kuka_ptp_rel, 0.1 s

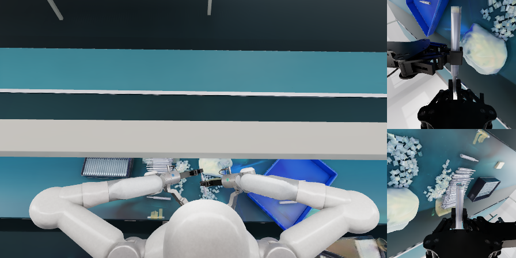R joints -75 121 60 -132 -34 -22 23, 283 -22 210, 10 67 -74, -35 72 60, 11. L joints 77 122 -54 -132 29 3 -13, 336 -5 228, 34 -77 -54, 13 60 -79, 6. Camera 67 26 1244, 43 0 -90, 1 -100 0

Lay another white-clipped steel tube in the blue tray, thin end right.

R: PTP_REL {A1 0.01, A2 0.01, A3 0.04, A4 0.01, A5 0.09, A6 0.00, A7 0.05}
R: GRIP(0.0)
L: PTP_REL {A1 0.05, A2 -0.03, A3 0.10, A4 -0.19, A5 0.53, A6 0.37, A7 0.01}
L: GRIP(18.3)
